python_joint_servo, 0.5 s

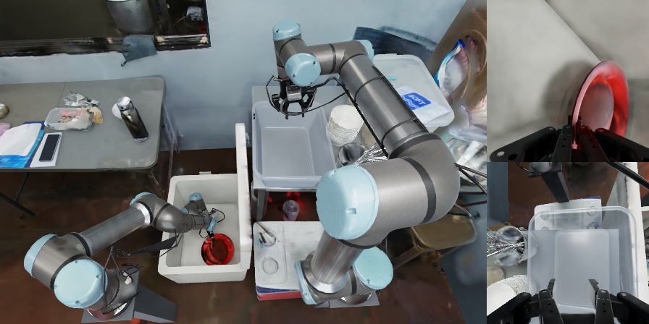R joints 98 -83 86 -87 -101 12, 499 -250 1083, -8 -20 -98, 6 98 -21, 50. L joints 58 40 26 -129 -124 -137, 397 135 81, -61 -27 -74, -68 -29 67, 5. Camera -160 -40 1799, 55 -2 -84, -5 -100 -1
right.servo_j([1.706, -1.449, 1.501, -1.515, -1.761, 0.214])
right.gripper.move(0.050)
left.servo_j([1.014, 0.697, 0.457, -2.254, -2.160, -2.389])
left.gripper.move(0.005)

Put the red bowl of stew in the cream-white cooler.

left.servo_j([1.014, 0.698, 0.460, -2.258, -2.160, -2.389])
left.gripper.move(0.040)
